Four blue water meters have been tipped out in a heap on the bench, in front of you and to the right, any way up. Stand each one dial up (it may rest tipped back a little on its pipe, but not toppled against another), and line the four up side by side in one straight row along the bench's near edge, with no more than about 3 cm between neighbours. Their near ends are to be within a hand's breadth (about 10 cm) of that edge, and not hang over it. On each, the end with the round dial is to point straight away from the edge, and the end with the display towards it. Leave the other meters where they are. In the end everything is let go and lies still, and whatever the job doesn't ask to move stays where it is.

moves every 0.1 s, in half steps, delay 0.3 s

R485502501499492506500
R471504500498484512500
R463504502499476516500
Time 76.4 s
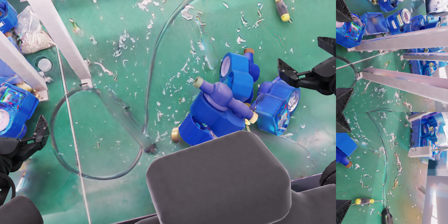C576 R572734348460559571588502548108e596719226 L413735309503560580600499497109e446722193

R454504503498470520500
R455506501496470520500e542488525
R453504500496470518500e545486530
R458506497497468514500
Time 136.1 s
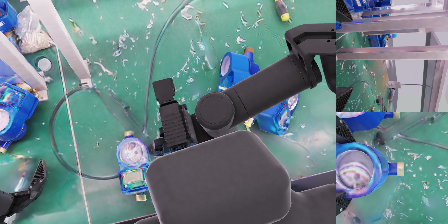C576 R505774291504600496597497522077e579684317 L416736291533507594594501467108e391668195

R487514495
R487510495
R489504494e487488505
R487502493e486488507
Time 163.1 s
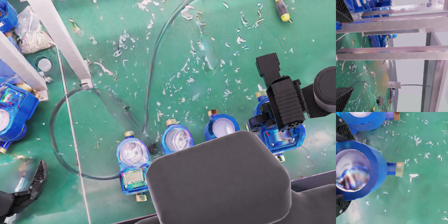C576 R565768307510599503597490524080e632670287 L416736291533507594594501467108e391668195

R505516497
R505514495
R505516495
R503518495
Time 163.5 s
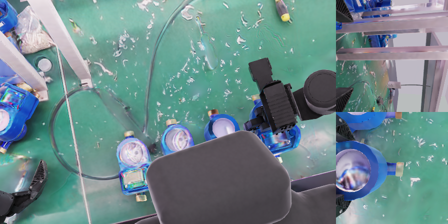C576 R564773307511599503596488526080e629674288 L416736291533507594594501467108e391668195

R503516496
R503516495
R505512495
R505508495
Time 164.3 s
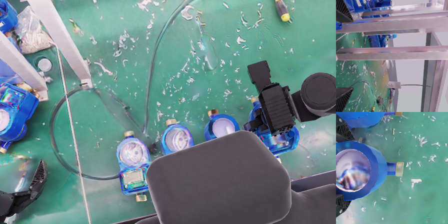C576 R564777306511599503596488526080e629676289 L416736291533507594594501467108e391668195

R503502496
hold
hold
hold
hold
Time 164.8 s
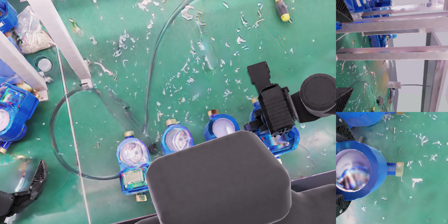C576 R565777306513599503596487526080e629676289 L416736291533507594594501467108e391668195

R502508500502500498490
R502514498504498499490
R501516496
R499516496
R500510500
R502504500
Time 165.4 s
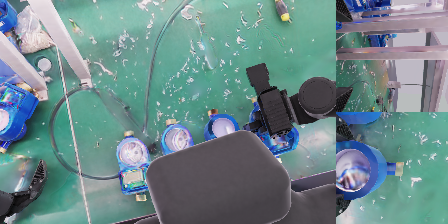C576 R565779306513599505595486527080e628677289 L416736291533507594594501467108e391668195

R502504500500500500518
R502504500500500500518
R500504498498502500516
R501502496498500502507
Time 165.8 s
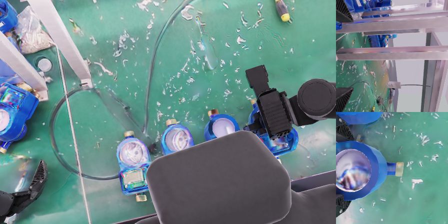C576 R565780306513599505595486527080e628678289 L416736291533507594594501467108e391668195

hold
R504500501
R504500501
R504500499
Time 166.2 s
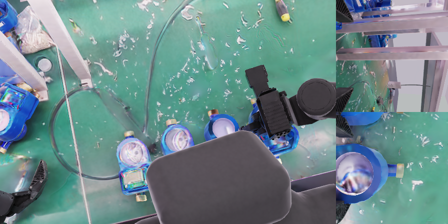C576 R564781306512599505595487527097e628678289 L416736291533507594594501467108e391668195

R502480498
R496458497
R489432502
R487418501
R487412503
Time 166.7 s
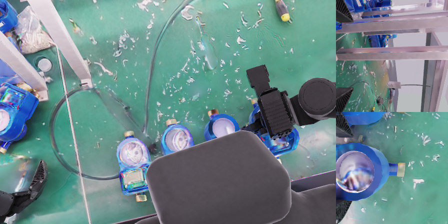C576 R565778305513599504595486527097e629676288 L416736291533507594594501467108e391668195

R487408503
R489408506
R488408508
R492444509
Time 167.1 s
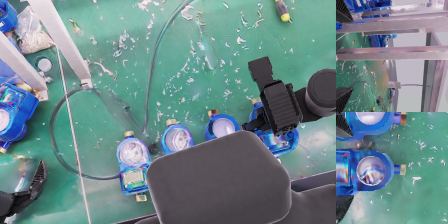C576 R563762304513599503595486527097e631671288 L416736291533507594594501467108e391668195

R494482509
hold
hold
hold
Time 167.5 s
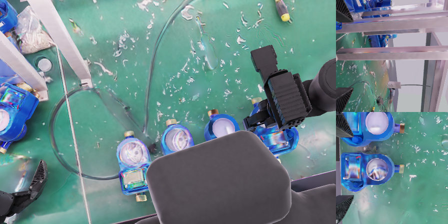C576 R561748304513599504595487527097e632666288 L416736291533507594594501467108e391668195

hold
hold
hold
hold
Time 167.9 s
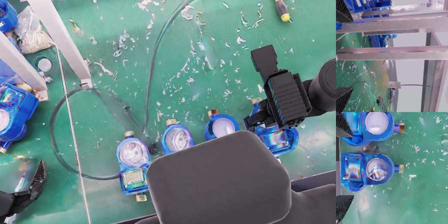C576 R561748304513599504595487527097e632666288 L416736291533507594594501467108e391668195

hold
hold
hold
hold
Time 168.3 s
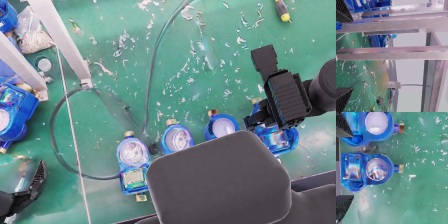C576 R561748305513599504595487527097e632666288 L416736291533507594594501467108e391668195

hold
hold
hold
hold
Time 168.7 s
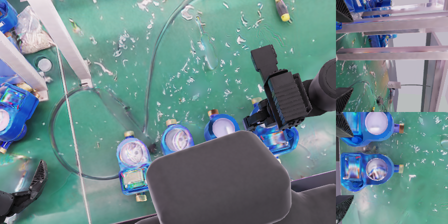C576 R561748305513599504595487527097e632666288 L416736291533507594594501467108e391668195

done
